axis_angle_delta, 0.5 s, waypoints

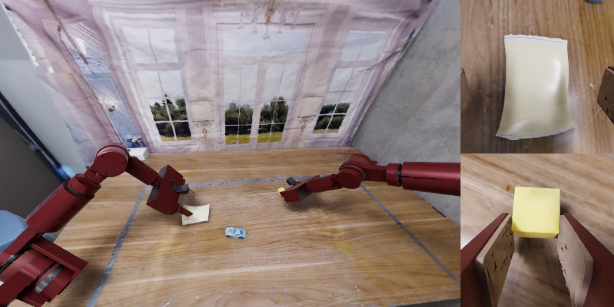R 715 -254 26, 49 30 -82, 53 -85 0, 24. L 609 136 82, 6 -58 -81, -100 -9 0, 74. Base. Camera 266 -2 569, 80 -1 -60, 1 -100 3

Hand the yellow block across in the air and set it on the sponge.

right position: -2.6 5.7 5.5; rotation: -0.05 -0.09 0.99 8.7; gripper: 1.1
left position: -0.4 -6.4 2.4; rotation: 0.03 0.03 -1.00 8.5; gripper: 4.5
base: 0.0 0.0 0.0
